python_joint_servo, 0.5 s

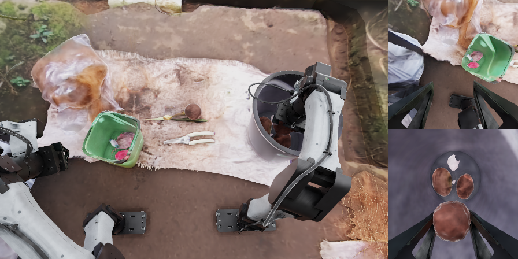R joints -23 97 88 -78 0 2, 290 -342 166, 3 -2 -100, -41 -91 1, 55. L joints 44 60 77 -83 14 29, 173 331 266, 44 9 -89, 21 -98 1, 73. Camera 22 -28 850, 35 -3 -94, -2 -100 2
right.servo_j([-0.394, 1.698, 1.527, -1.362, 0.005, 0.028])
right.gripper.move(0.055)
left.servo_j([0.763, 1.056, 1.342, -1.452, 0.239, 0.500])
left.gripper.move(0.073)

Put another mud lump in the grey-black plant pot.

right.servo_j([-0.411, 1.783, 1.280, -1.145, 0.009, 0.008])
right.gripper.move(0.015)
